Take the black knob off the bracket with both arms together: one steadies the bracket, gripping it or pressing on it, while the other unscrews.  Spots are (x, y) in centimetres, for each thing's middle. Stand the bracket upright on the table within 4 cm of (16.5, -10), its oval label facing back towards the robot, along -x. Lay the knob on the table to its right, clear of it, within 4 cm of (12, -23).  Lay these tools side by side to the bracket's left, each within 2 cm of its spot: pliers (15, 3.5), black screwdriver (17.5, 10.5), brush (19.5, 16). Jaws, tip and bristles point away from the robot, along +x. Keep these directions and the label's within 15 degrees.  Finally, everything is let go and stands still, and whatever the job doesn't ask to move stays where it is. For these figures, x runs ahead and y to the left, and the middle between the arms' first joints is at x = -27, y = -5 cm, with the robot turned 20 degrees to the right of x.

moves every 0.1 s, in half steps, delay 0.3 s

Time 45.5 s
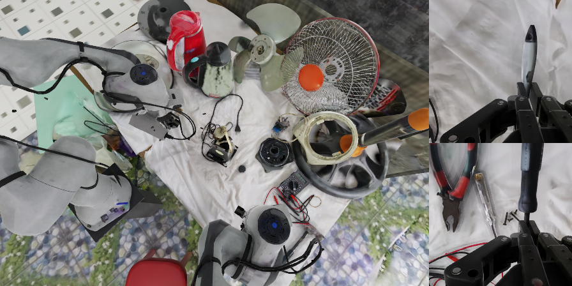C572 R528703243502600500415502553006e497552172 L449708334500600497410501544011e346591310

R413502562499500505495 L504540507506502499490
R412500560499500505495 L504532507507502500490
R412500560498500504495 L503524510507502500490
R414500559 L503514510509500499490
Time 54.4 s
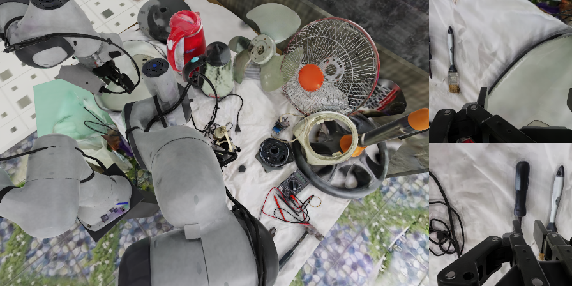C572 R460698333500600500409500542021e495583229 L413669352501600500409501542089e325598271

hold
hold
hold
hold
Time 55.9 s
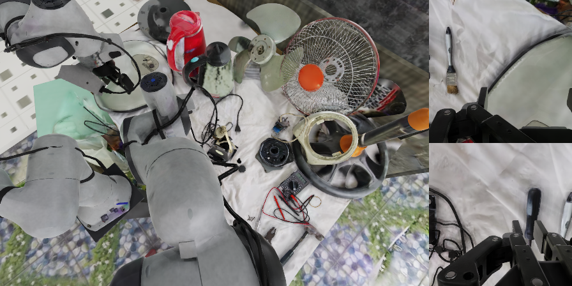C572 R461699319501600499409501541021e495575222 L412669352500600500409500542089e325597271

R537484381
R541484384500504504500
R546484388500502504518
R551484389499502503518
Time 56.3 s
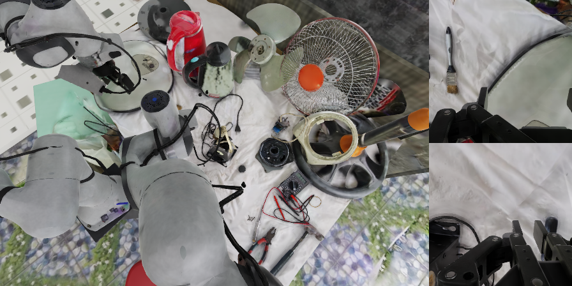C572 R464698305500600498410501543021e496567212 L412669353500600500409500542089e325597271

R556486393501502502516
R557486395501502502500
R561488398501502502500
R566488399499504503500
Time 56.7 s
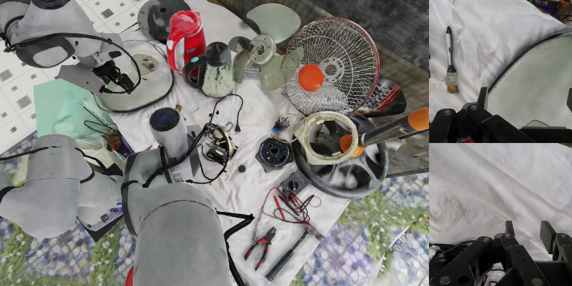C572 R470698291498600496411500545038e497561203 L412669353500600500409500542089e325597271

R571488403499504503500
R574490408499504503500
R576490412500504500500
R579492413500506500500
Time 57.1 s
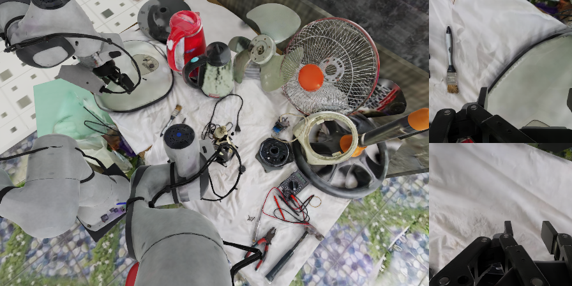C572 R478697279496600493412500547038e497557194 L412669353500600500409500542089e325597271

R579492413498506501500
R579490413499506503500
R578490411499506503500
R577490409497506502500
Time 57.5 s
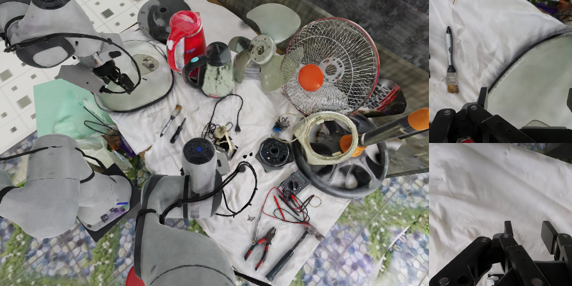C572 R487698269494599490414500550038e496555186 L412669353500600500409500542089e325597271

R576490407497506502500
R573490407497506502500
R573490407497506502500
R571490408497506502500
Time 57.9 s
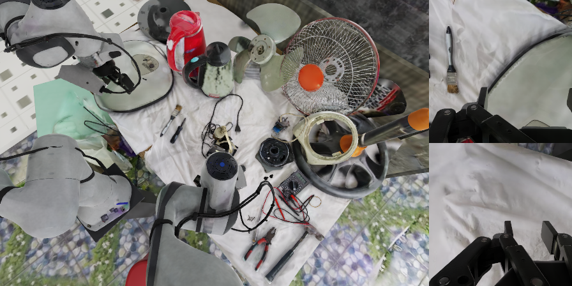C572 R498698259492599488416499554038e496553180 L412669353500600500409500542089e325597271

R571490408496506505500
R570490409496506505500
R570490409496506505500
R568490410497506502500
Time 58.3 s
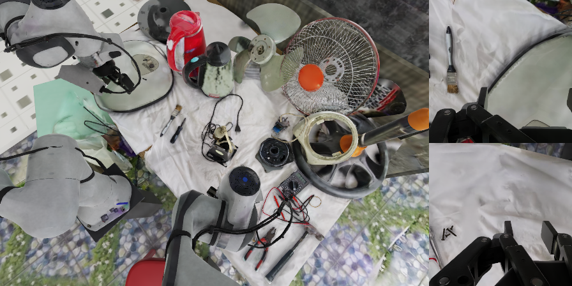C572 R508698249490598485418500557038e496552174 L412669353500600500409500542089e325597271

R567492408497506502500
R569492407496504500500
R572494405496504500500
R570494406496502500500
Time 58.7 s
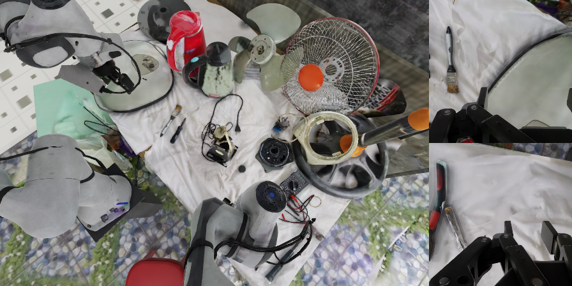C572 R518698239485597483421499561038e497552170 L412669353500600500409500542089e325597271

R550494427
R541502432497500499500
R534508439
R534512439
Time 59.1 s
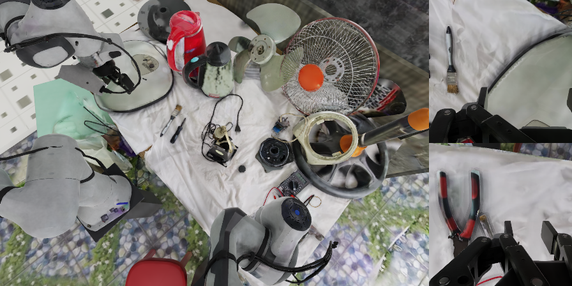C572 R528698229483597481423499564038e497552167 L412669353500600500409500542089e325597271

R528510449
R525514455
R520518463
R519522466
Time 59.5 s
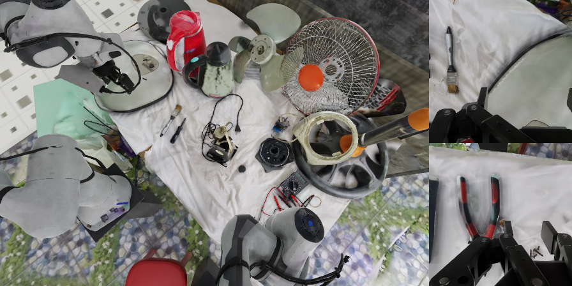C572 R532699224482596480424499565038e498552166 L412669353500600500409500542089e325597271

R518524467
R517524469
R517524469
R517524469
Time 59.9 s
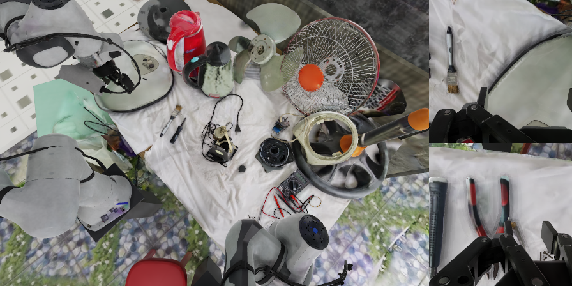C572 R534701221482597481424499565038e498552166 L412669352500600500409500542089e325597271

R515522470
R513516474
R509512476
R509510479
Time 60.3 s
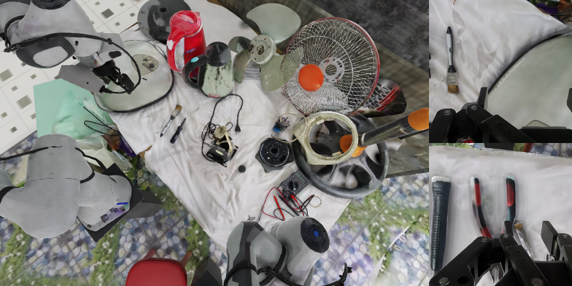C572 R536703220482597481424499565038e500552168 L412669352500600500409500542089e325597271

R509508479
R509508479
R505508481
R502504487
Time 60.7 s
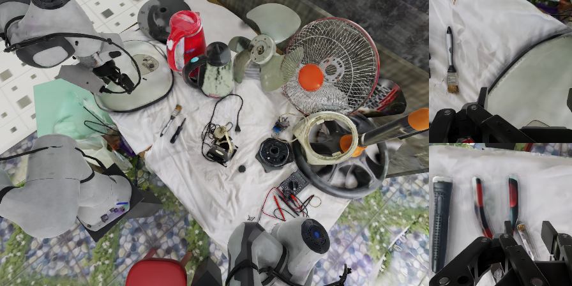C572 R536704219483597480424500565038e500552169 L412669352500600500409500542089e325597271

R500500493
R500498500
hold
R501496502
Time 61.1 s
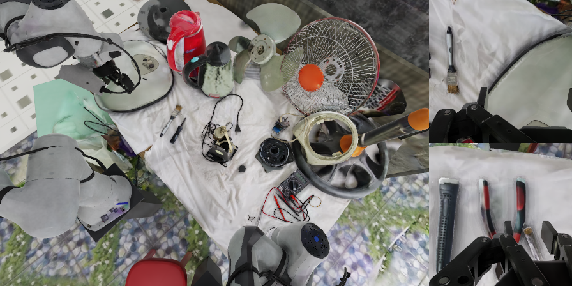C572 R537705217483597480423500564038e501552168 L412669352500600500409500542089e325597271

hold
hold
hold
hold
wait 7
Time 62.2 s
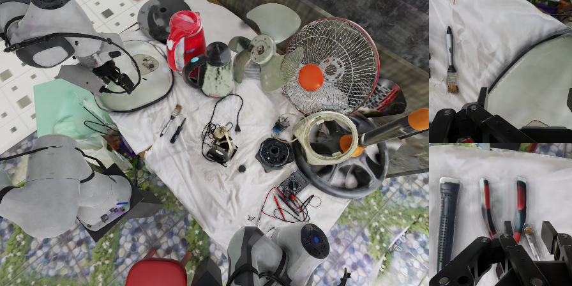C572 R537705217484597481423500563038e500552168 L412669352500600500409500542089e325597271

hold
R491510492495502503500
R484518484494504506500
R479528480492504507500
R478538478491506508500
R482548485492506507500
R489556493494506506500
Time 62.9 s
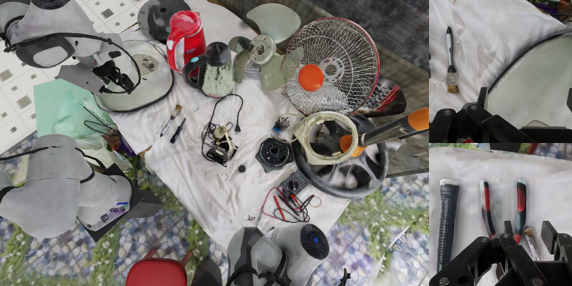C572 R536705216483596480423500564038e501552168 L412669352500600500409500542089e325597271

R494554501496506505500
R496550505497506502500
R497544506497506502500
R498538508499506503500
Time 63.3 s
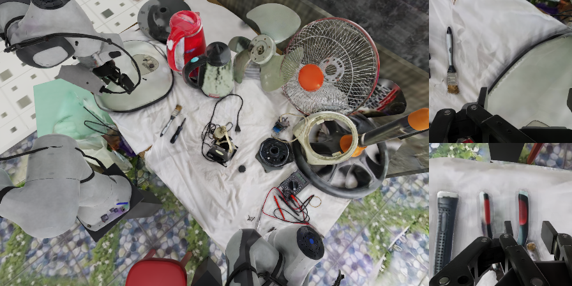C572 R534710213481596477423500564038e503552171 L412669352500600500409500542089e325597271

R499530510
R500524512
R500518512
R500516512
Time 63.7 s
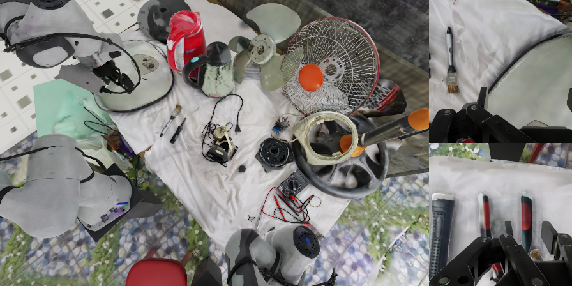C572 R534713212481595477423500564038e506553176 L412669352500600500409500542089e325597271

R500516512
R500516512
R500516512499504503462
R498514508498502501462
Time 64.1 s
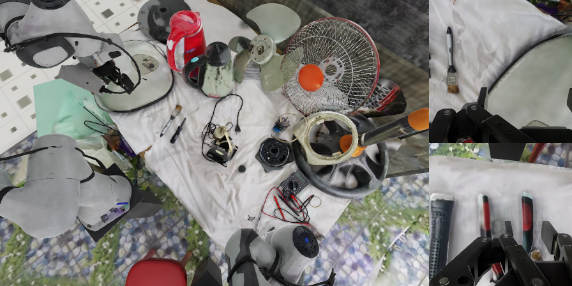C572 R534714212481595477423500564038e507553177 L412669352500600500409500542089e325597271

R499510505498500501464
R498504504498500501481
R497502502500500500486
R497502502500500500486
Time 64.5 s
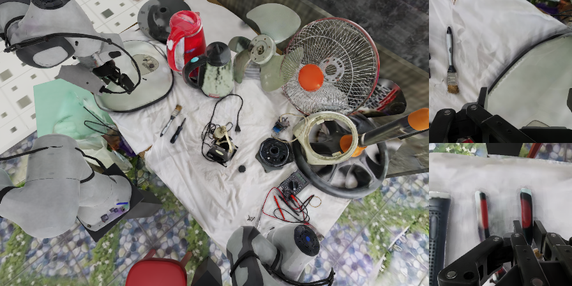C572 R534716213480595477425500566014e509554179 L412669352500600500409500542089e325597271

R497488502500500500486
R497474502
R497452502
R496430500
R496414500
R495404499
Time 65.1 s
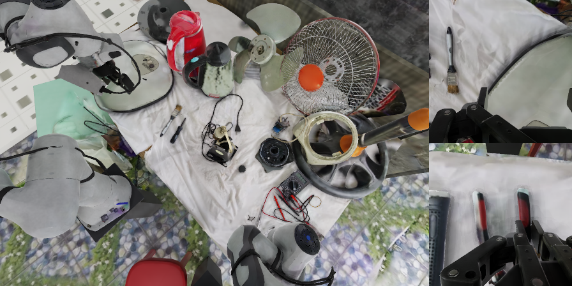C572 R534715213479595477425500566014e508554178 L412669352500600500409500542089e325597271

R495422496
R493442492
R492464491
R492476486
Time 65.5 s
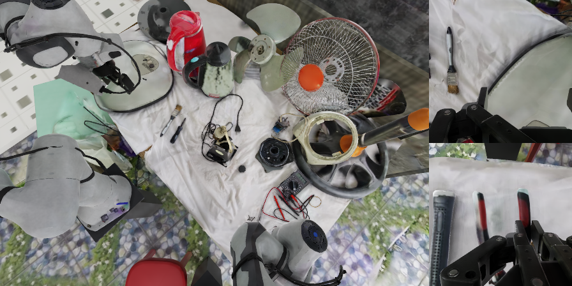C572 R535707215478595476425499566014e504553173 L412669352500600500409500542089e325597271

R491482484
R491482484
R493482488
R499480494
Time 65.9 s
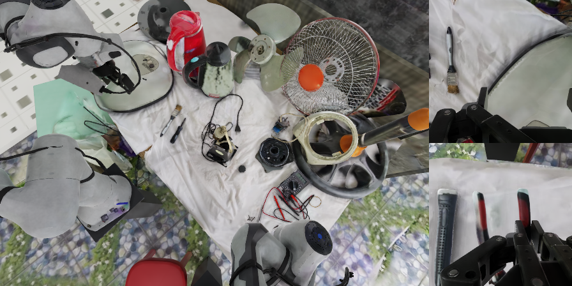C572 R535705215478595477425499566014e501552169 L412669352500600500409500542089e325597271

R503482501
R505486501
R505494501
R504500500
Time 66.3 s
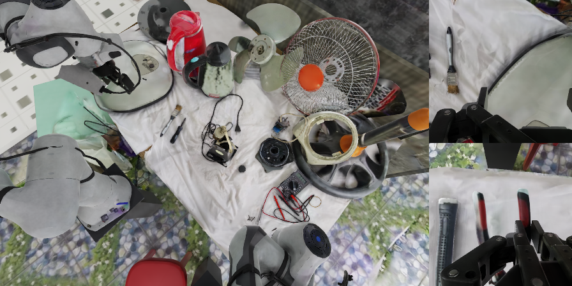C572 R533703213478595477425499566014e499552166 L412669352500600500409500542089e325597271

R503504501
R503506501
R502504503
R502504503
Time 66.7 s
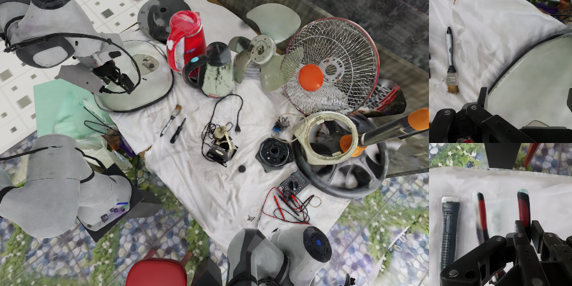C572 R534702213480595478425500566014e497552164 L412669352500600500409500542089e325597271

R502504503
R502504503
R502504503
R502504503
R504504502
R504504502
R505502504
R504502502
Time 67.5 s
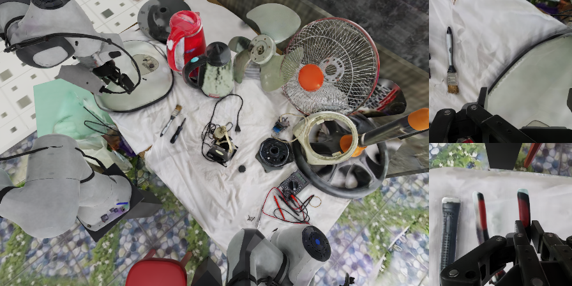C572 R533702213480595477425500566014e497552164 L412669352500600500409500542089e325597271

R502500503
hold
hold
hold
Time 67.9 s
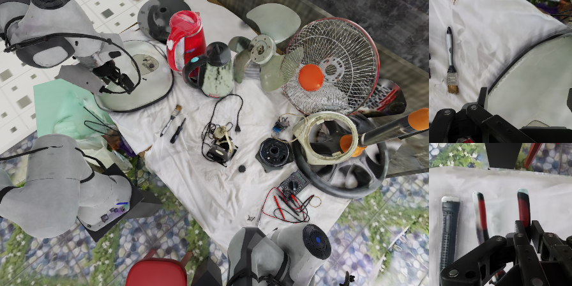C572 R534702214479595476425500566014e498552165 L412669352500600500409500542089e325597271

hold
R485500514500498500490
R469500527500494500490
R448500546500492500490
R431500561501492502490
R420500570502492503490
R418502571502492503490
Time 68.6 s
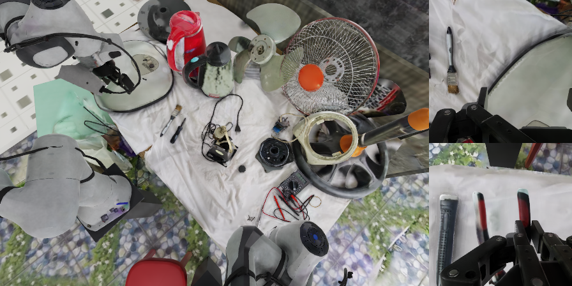C572 R532702216481595475423501564014e498552166 L412669352500600500409500542089e325597271

R418502571502492503490
R420504570500492504490
R420504570500494504490
R421504571501494506490
